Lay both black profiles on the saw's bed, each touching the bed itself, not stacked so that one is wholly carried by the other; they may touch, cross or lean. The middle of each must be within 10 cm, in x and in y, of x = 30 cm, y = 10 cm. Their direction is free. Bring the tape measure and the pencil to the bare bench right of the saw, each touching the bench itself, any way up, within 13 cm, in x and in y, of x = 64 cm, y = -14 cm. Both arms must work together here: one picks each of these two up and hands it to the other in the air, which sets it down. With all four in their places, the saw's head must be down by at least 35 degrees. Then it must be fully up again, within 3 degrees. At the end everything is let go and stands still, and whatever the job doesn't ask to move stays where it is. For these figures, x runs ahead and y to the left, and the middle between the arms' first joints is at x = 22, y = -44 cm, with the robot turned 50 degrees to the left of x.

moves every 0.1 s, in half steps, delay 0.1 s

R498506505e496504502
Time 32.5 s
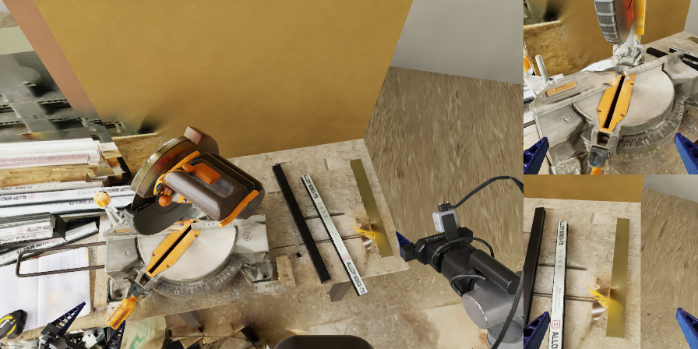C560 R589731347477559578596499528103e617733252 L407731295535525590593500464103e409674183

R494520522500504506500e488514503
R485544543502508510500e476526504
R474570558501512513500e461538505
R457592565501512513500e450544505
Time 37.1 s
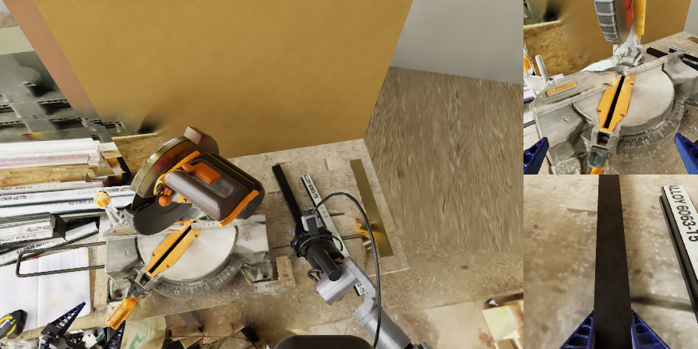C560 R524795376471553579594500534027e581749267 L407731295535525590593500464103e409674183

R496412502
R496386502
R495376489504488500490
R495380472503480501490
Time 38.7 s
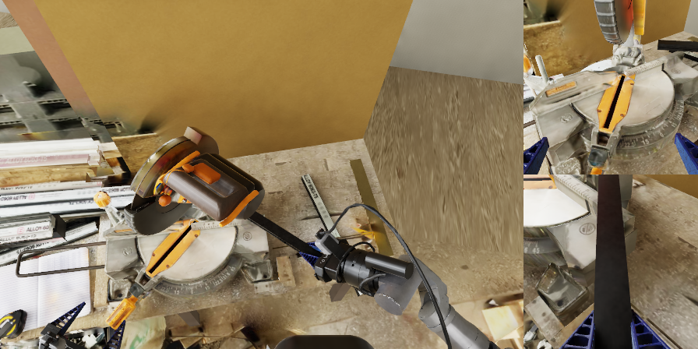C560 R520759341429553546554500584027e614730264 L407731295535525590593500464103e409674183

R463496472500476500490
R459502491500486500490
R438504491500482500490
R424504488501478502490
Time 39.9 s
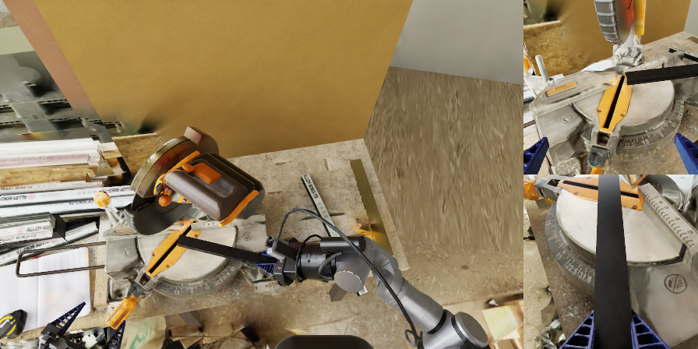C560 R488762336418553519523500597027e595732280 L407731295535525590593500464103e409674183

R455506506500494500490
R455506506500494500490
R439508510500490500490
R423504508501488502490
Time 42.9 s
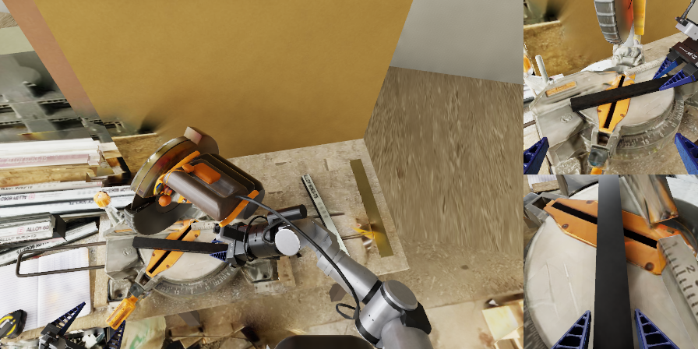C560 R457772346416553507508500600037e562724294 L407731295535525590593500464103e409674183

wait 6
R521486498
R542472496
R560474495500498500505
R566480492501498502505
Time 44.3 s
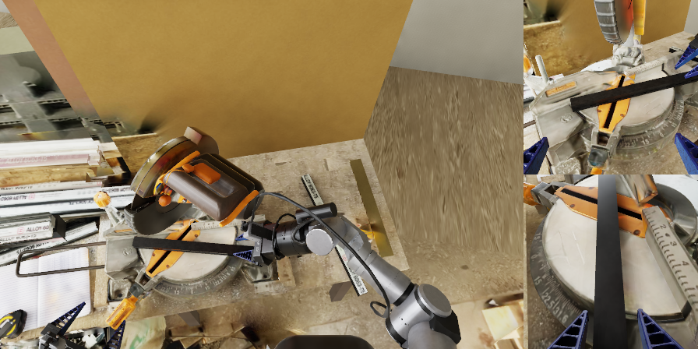C560 R476766345415553507509500600041e580725292 L407731295535525590593500464103e409674183

R571488495503510501500
R545488494
R545488494501512502500
R559484495502522504500
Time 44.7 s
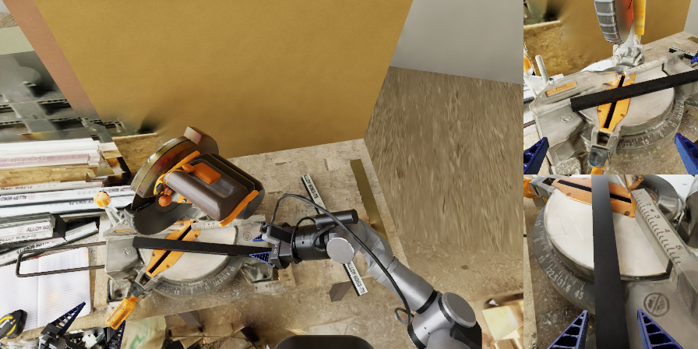C560 R487764345416553513516500599041e592725287 L407731295535525590593500464103e409674183

R571486493503524503500
R566486492503524503505
R568488496503526503505
R559490495503522503500
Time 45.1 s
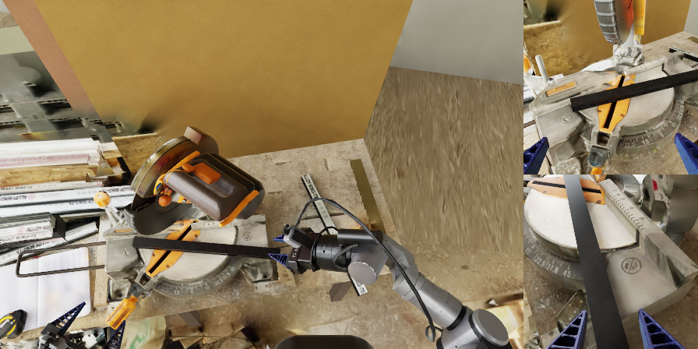C560 R502762345419551530534499594044e605725279 L407731295535525590593500464103e409674183

R558498500503524503505
R564504508504530505500e535516443
R550506506503524503500e523518452
R548512511502524504507
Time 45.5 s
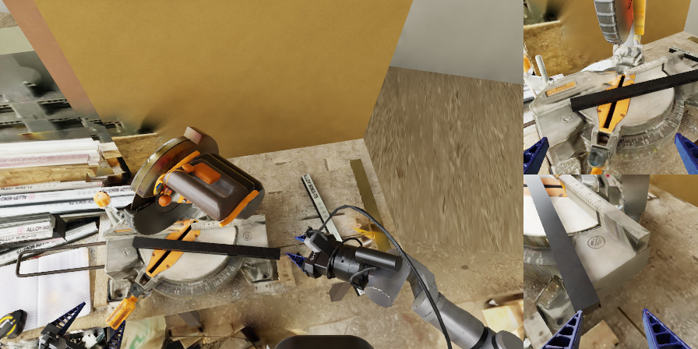C560 R515762346426549546552498586050e614726268 L407731295535525590593500464103e409674183

R556520520503528503506
R547522515502522504500
R541520516502522506508
R552524526504530505508
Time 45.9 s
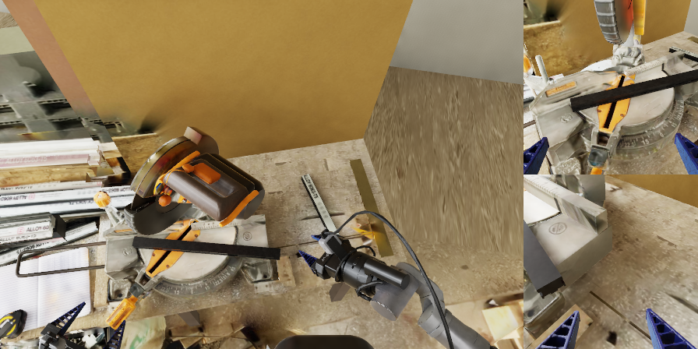C560 R525766350434546559566498575057e615730260 L407731295535525590593500464103e409674183

R544524519502524504505
R544522517502524504508
R554526526502530504507
R544528519499524503505
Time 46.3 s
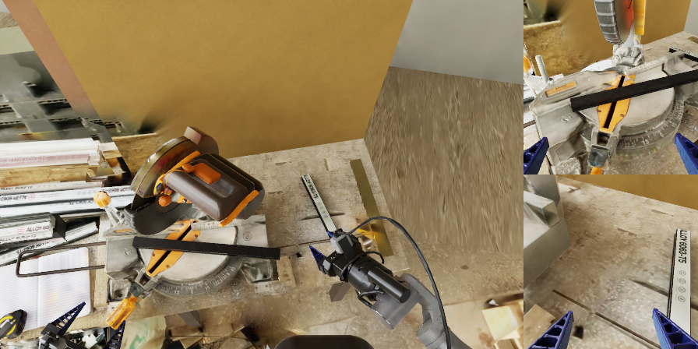C560 R535771354446543572579498561067e613737252 L407731295535525590593500464103e409674183

R540522518501520502508
R537518517502520504507
R534520514502518504500
R527514513501514502500
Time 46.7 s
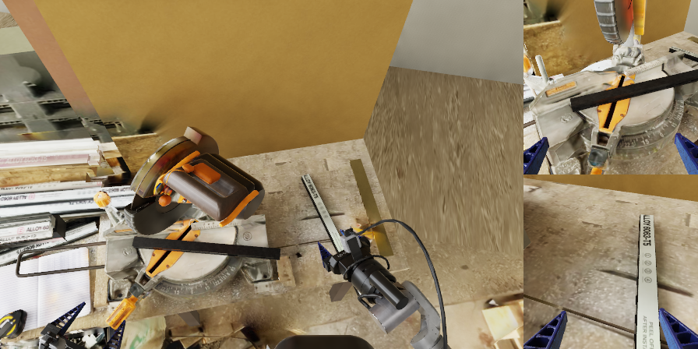C560 R543775358457542580588499548076e608743246 L407731295535525590593500464103e409674183

R522512511501512502500
R511506506501506502500
R510506503500506500500
R510504504500506500500
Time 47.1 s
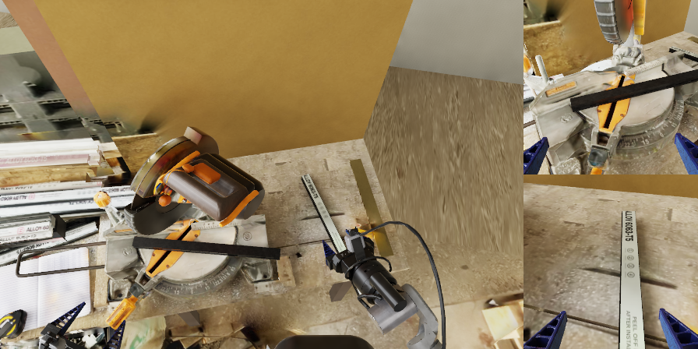C560 R547777360462541583591499542076e605746244 L407731295535525590593500464103e409674183

R509506505499506503500
R509506507
R510506504500506500500
R510504504500506500500
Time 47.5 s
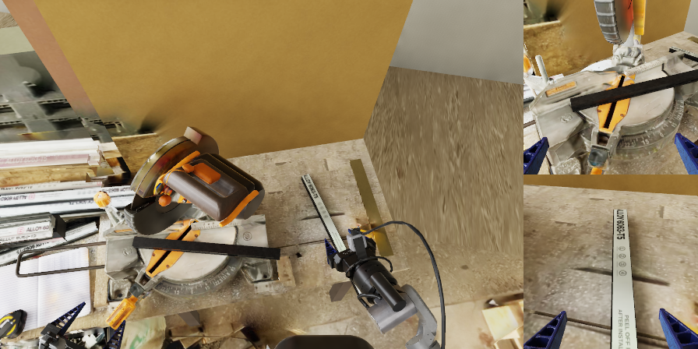C560 R549778361465541584592500539076e603747243 L407731295535525590593500464103e409674183

R508504503501504502500
R505502502
hold
hold
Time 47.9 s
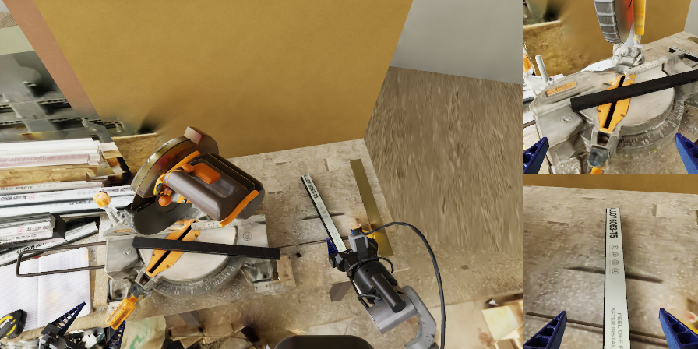C560 R551779361467541585593500537076e602747243 L407731295535525590593500464103e409674183

hold
R497510508495500498494
R497522514487500495494
R492534518485500495482
R492540518488500496485
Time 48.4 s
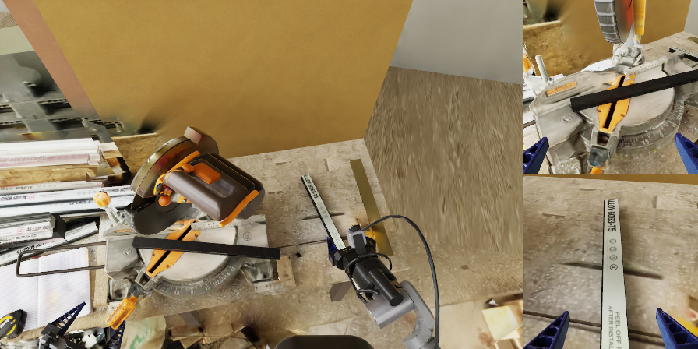C560 R551782363468546583593500536068e602747246 L407731295535525590593500464103e409674183

R495542513490500496491
R496532510492500497500
R495526509495500498500
R496522506
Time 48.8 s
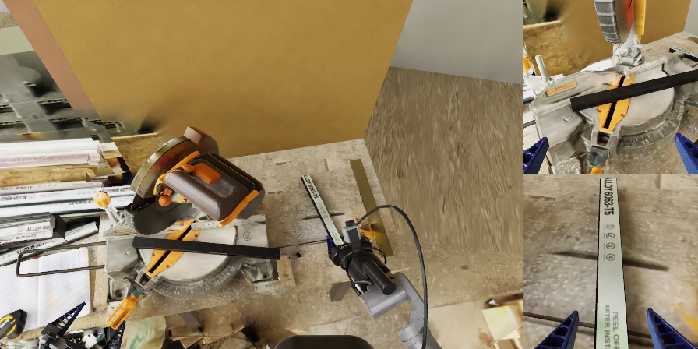C560 R550789366470552580593500536057e600747251 L407731295535525590593500464103e409674183

R495518504
R496514502
R496510502
R496510502
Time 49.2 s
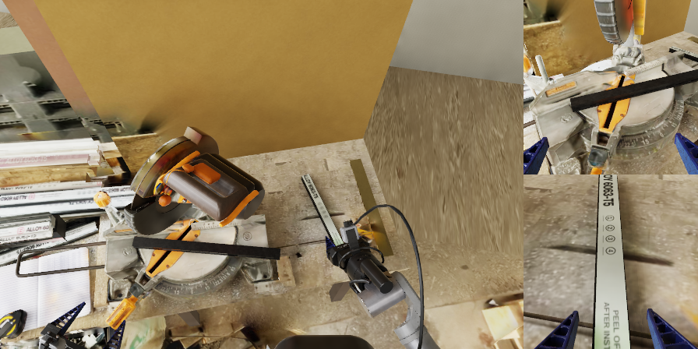C560 R550793367470553579593500536057e598748252 L407731295535525590593500464103e409674183

R496512502
R496512502
R496508502
R496502502500498500460
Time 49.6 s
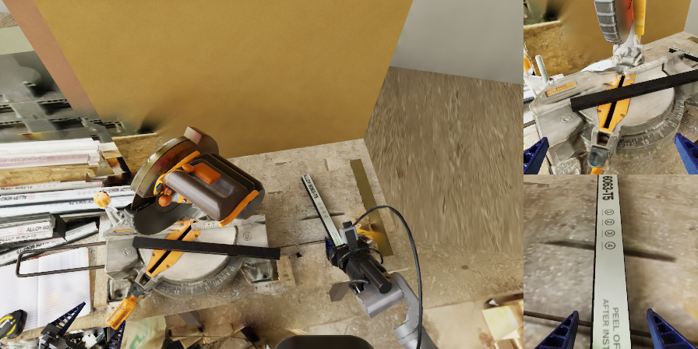C560 R550795367470553579593500536057e598748252 L407731295535525590593500464103e409674183

R496498502500498500460
R498500501500500500473
R500500500500500500490
R499500498500500500490
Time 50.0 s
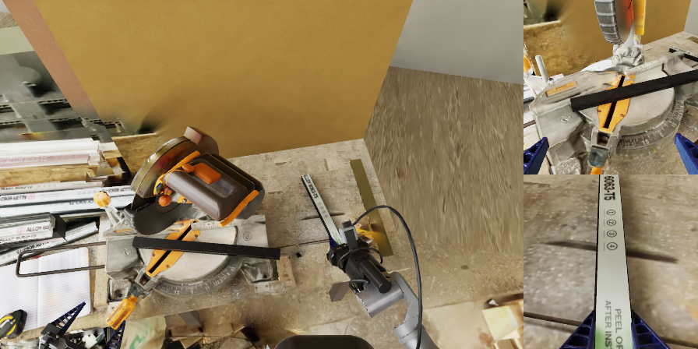C560 R549795367469553579593500536027e598748253 L407731295535525590593500464103e409674183

R500500500500500500490
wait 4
R500474500
R500450500
R496410502
R494384502503498501490
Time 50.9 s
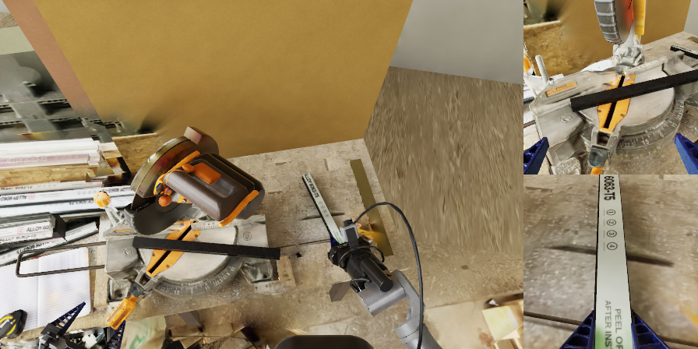C560 R550789366470554578593500536027e600746253 L407731295535525590593500464103e409674183

R483372490503488501490
R473378476504480500490
R465412462504472500490
R459444454504468498490
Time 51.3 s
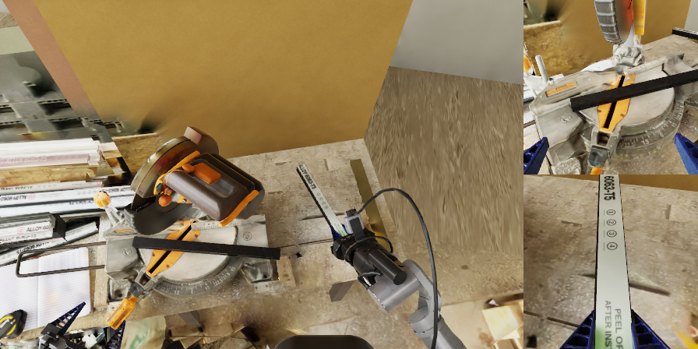C560 R546768362462554575589501545027e607740257 L407731295535525590593500464103e409674183

R472470464502476499490
R467478462503474501490
R461484451501466502490
R472488464500476500490
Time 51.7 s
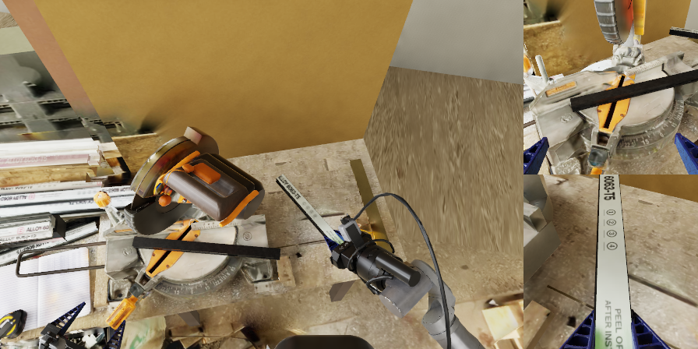C560 R538762353447553566578500563027e613734257 L407731295535525590593500464103e409674183

R473490466502478499490
R458486450502468499490
R469488465501478502490
R464490471503478501490
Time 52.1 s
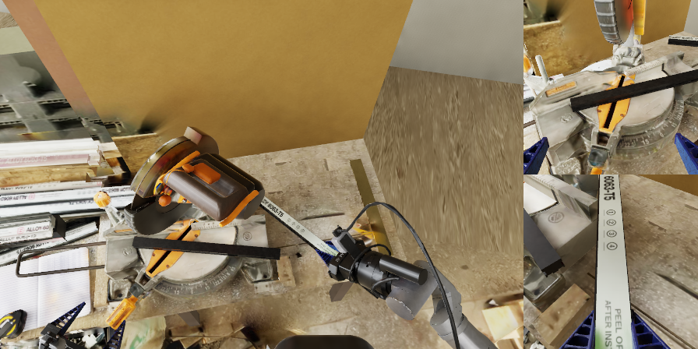C560 R532760344435554554565500576027e617730257 L407731295535525590593500464103e409674183

R449492460502470499490
R457492468500476500490
R454496478500480500490
R442500479500478500490
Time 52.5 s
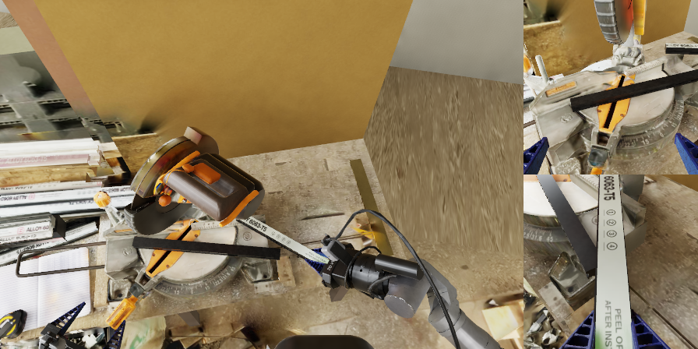C560 R523759338427553543550500586027e617728260 L407731295535525590593500464103e409674183

R428498473501476502490
R457498485501486502490
R456500492500488500490
R439504495500486500490
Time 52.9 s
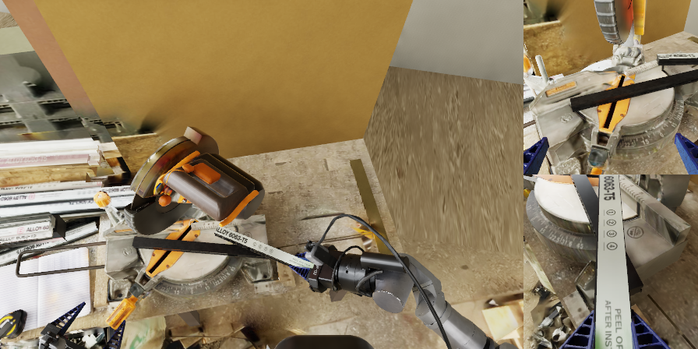C560 R512759333422553533539500592027e612730266 L407731295535525590593500464103e409674183

R423502491501482502490e448520541
R451502496500488500490
R451502501500492500490
R437504504500490500490
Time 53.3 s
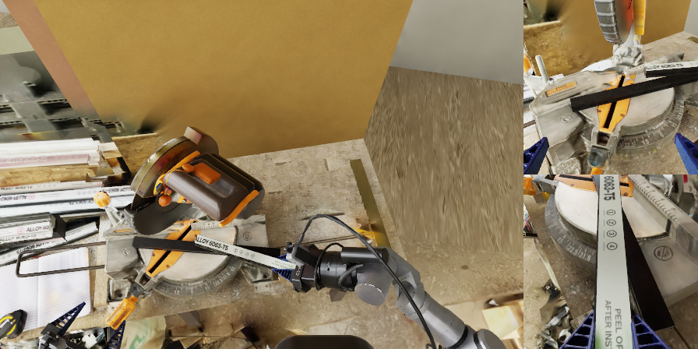C560 R501760332419553525530500596027e604732273 L407731295535525590593500464103e409674183

R424506499500488500490
R451504501500492500490
R451504501500492500490
R437506504500490500490
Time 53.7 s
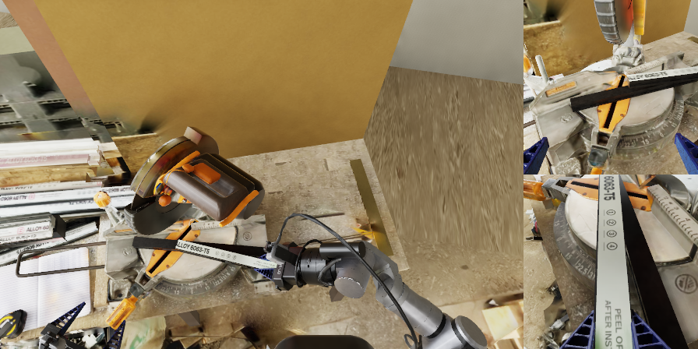C560 R489762332418553519523500597027e595733279 L407731295535525590593500464103e409674183

R425504501501488502490
R451504501500492500490
R449504502500492500490
R437508504500490500490
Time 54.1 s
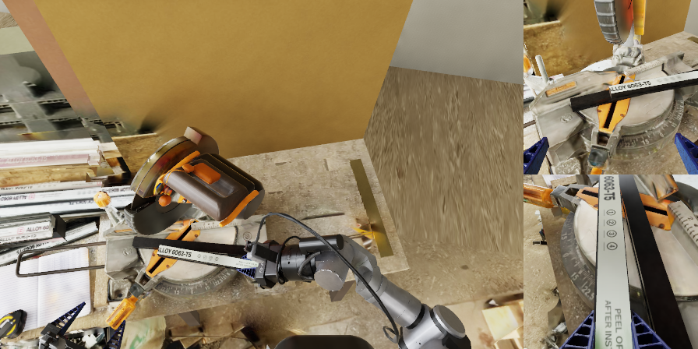C560 R477763332417553514516500599027e585733284 L407731295535525590593500464103e409674183

R425510501501488502490
R451506503501494502490
R469518513500494500490
R476528525500494500490
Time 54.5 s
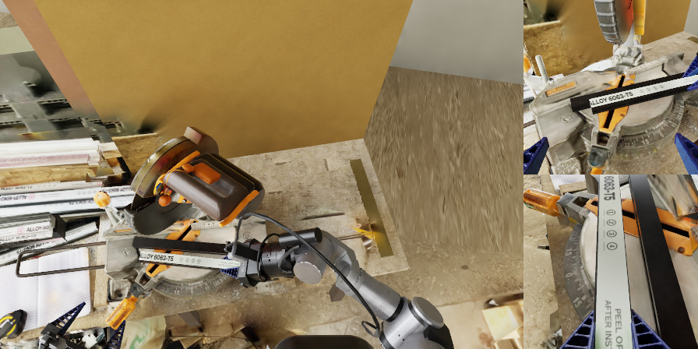C560 R465765333416553508509500600027e575733287 L407731295535525590593500464103e409674183

R478530526498496501490
R482524520498496501490
R486516514
R492506518500498500490
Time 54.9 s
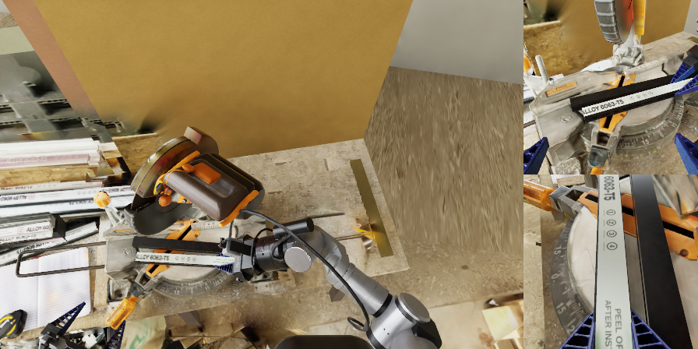C560 R461771336415553504505500600027e569731289 L407731295535525590593500464103e409674183

R499504520
R502504521500498500490e493478516
R500502515e495478515
R502504516
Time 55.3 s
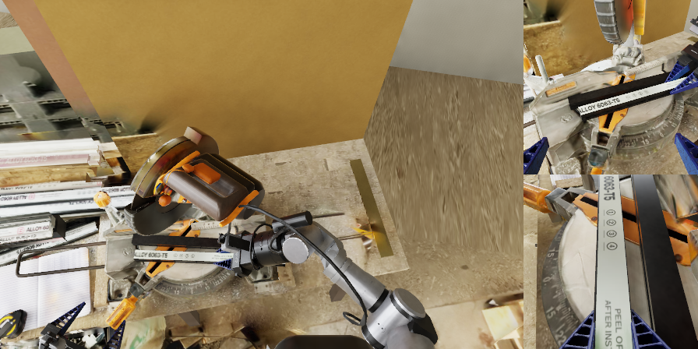C560 R460771339415552502503500600027e566729291 L407731295535525590593500464103e409674183

R501504513499498498490
R499504513
R502502514
R501502508
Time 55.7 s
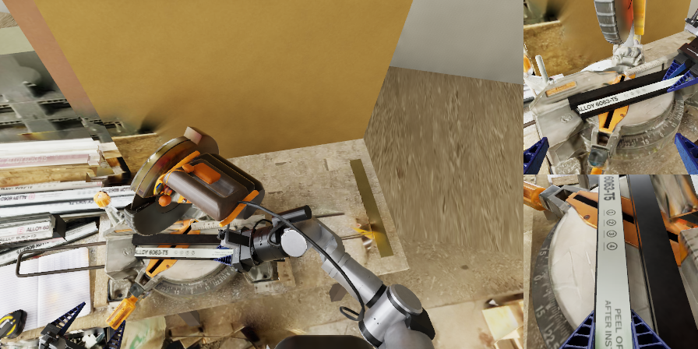C560 R460772342415553502502500600027e564727293 L407731295535525590593500464103e409674183

R502500504
hold
hold
hold
R499500503501500502514
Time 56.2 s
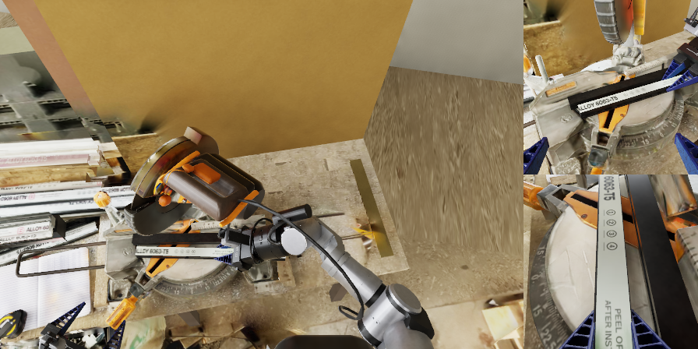C560 R461772342415553501502500600027e564726293 L407731295535525590593500464103e409674183

R498500501501500502511
R500500500500500500508
hold
hold
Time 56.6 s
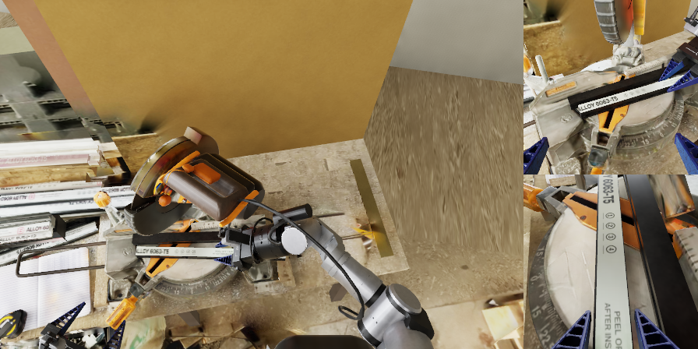C560 R460772343415553502502500600037e564726293 L407731295535525590593500464103e409674183

hold
R517488499
R536476498
R556474499
R564478498
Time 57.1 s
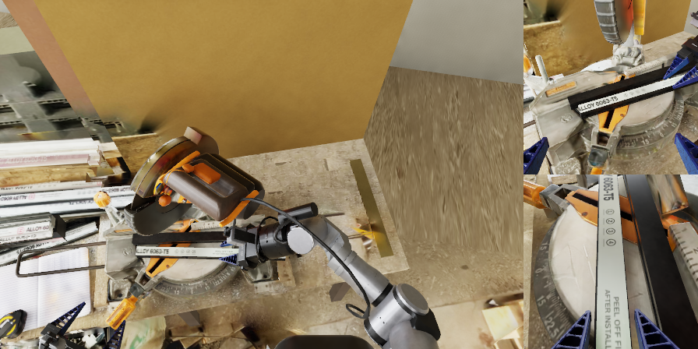C560 R466769343415553502502500600037e569726293 L407731295535525590593500464103e409674183

R566482499
R564478493500502504512
R565474489499504507512
R565474484498504505507
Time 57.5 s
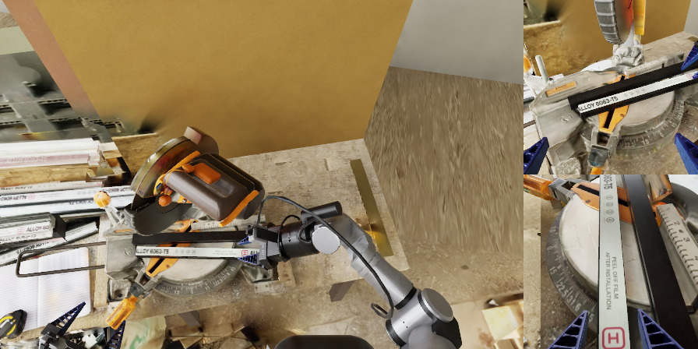C560 R479765342415552503503500600044e581727290 L407731295535525590593500464103e409674183

R561454469497510514513
R558432452495514524512
R554424443494516528520
R550420443495520530514
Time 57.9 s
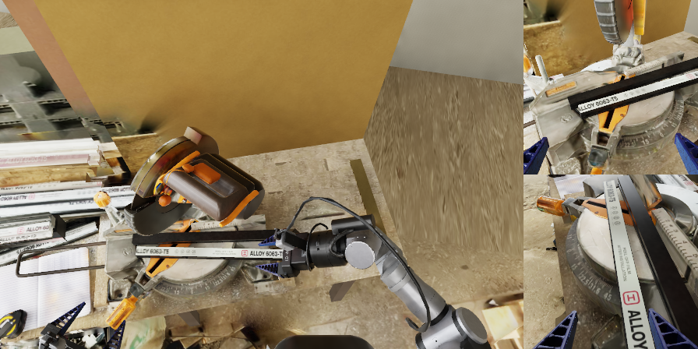C560 R492755335410542508511504599062e597730280 L407731295535525590593500464103e409674183

R549420439493520531521
R549420439492518529514
R549422441494518528520
R547422442494518528514e542510396
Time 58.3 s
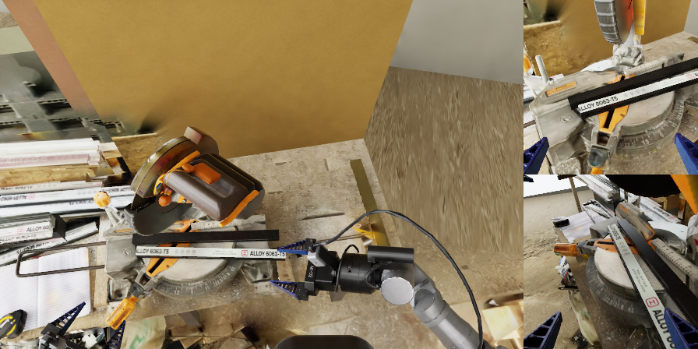C560 R502739324405523520523513596087e612732262 L407731295535525590593500464103e409674183

R537440454496514521513e526508416
R528456469497512514507
R515478485499506507500
R504492494
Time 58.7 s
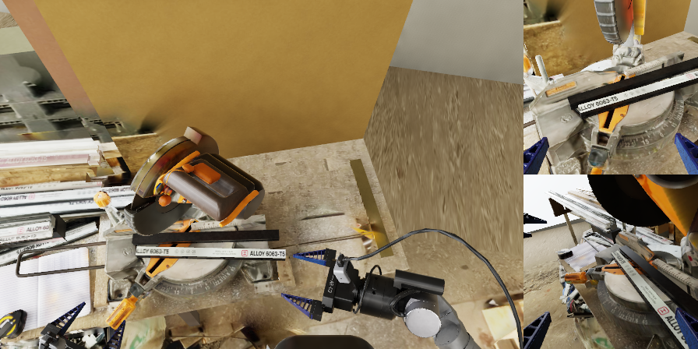C560 R509728316405511529530519593102e618733248 L407731295535525590593500464103e409674183

hold
hold
hold
L496500502e500502500
L483500507502494504500e499506498
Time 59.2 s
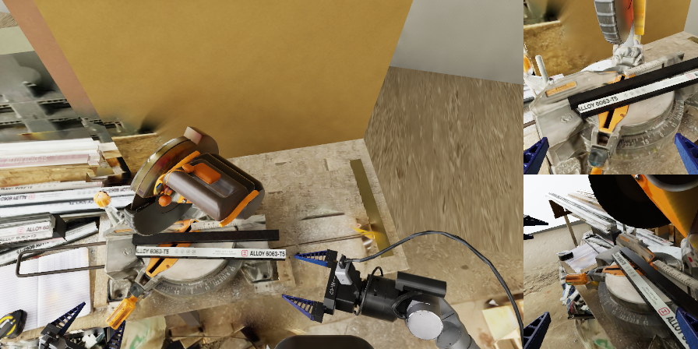C560 R509728316405511529530519593103e618733247 L407731295535525590593500464103e409675183

L466500516503488507500e498514496
L449500523506484508500e497522497
L433498527506478510500e495530498
L414498529506472510500e496536495
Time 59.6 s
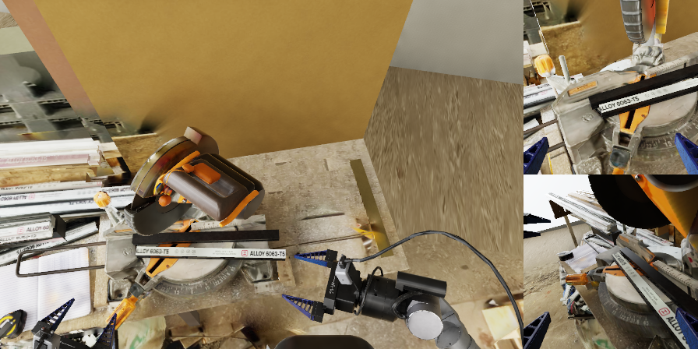C560 R509728316405511529530520593103e618733247 L399731299525525594596506472103e409678183

L404496529506468510500e495542498
L390496528507464512500e493548499
L382496523508460510500e494554500
L377498516507456508500e493558505
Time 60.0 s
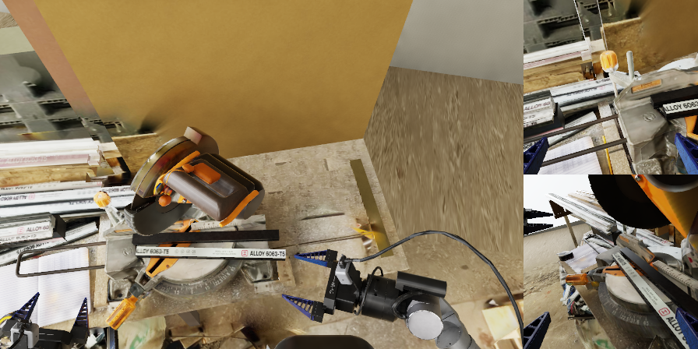C560 R509728316405511529530520593103e618733247 L378731304500522598599515497103e408686183

L374502509507454506500e495562509
L375506501505454502500e493564514
L376514493502452499500e492566518
L381522484500452496500e494564522
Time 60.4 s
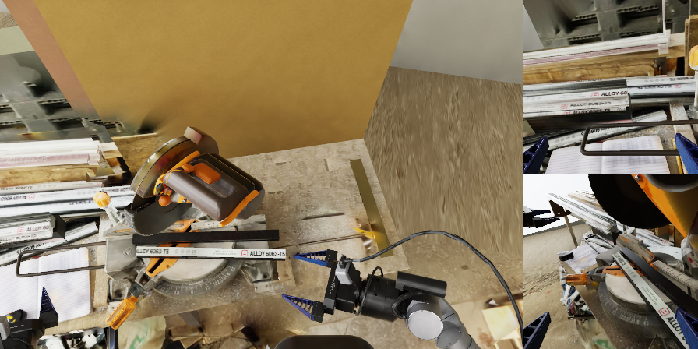C560 R509728316405511529530520593103e618733247 L351732305467518592594518530103e407699185

L391532478500454489500e494566528
L404546472498454486500e496566532
L421556472495456483500e497566536
L439566473494460479500e498564542
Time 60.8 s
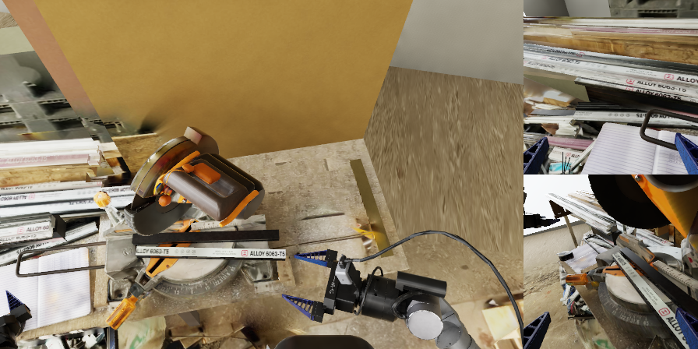C560 R509728316405511529530520593103e618733247 L329740300439524576579513560103e406712190

L455572475493462477500e499560544
L471578477492466475500e500556548
L489580483491472473500e500550548
L502580488488476470500e503546549
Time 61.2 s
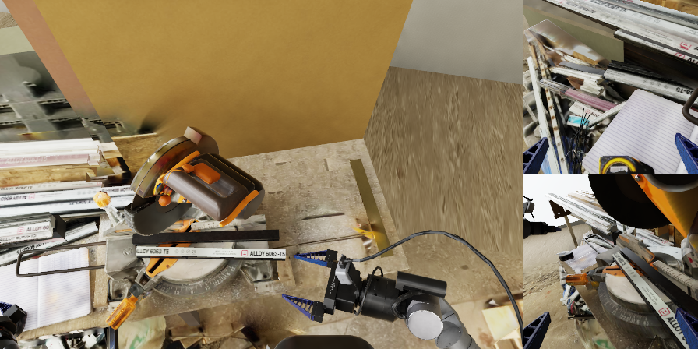C560 R509728316405511529530520593103e618733247 L321755294427539555562506578103e406724199

L515576494488478470500e503542550
L523570499491482473500e504536546
L530564500490486476500e506530541
L533556502490490476500e505526539
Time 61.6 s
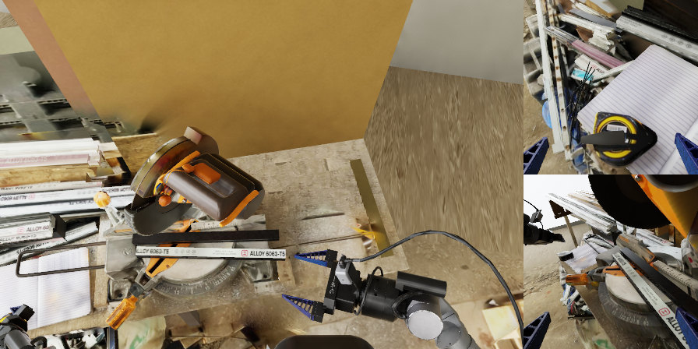C560 R509728316405511529530520593103e618733247 L324770292429558540550502586103e406732208

L533546508494494479500e504520535
L528536506493494483500e502516527
L521526504495496489500e502510521
L513514505498498494500e503506512
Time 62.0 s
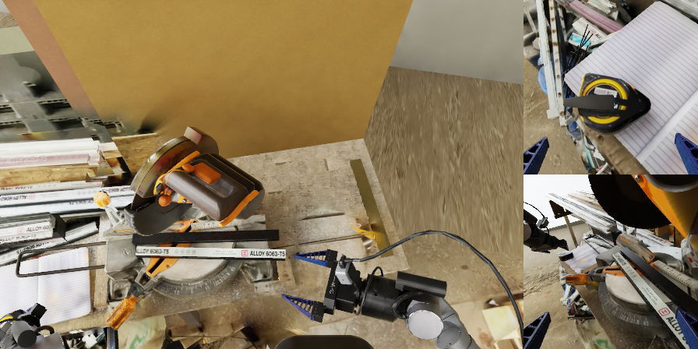C560 R509728316405511529530520593103e618733247 L330779292436569533546500589103e407736214

L506508500e500504506
hold
hold
hold
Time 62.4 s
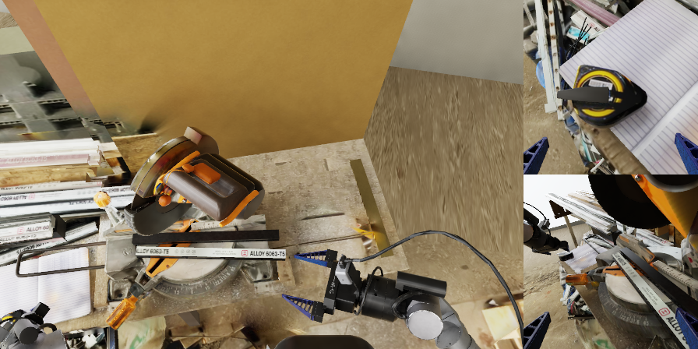C560 R509728316405511529530520593103e618733247 L331780293437570532545500589103e407736216

hold
L491508504
L483516507
L481520508
L481520508
L482522509
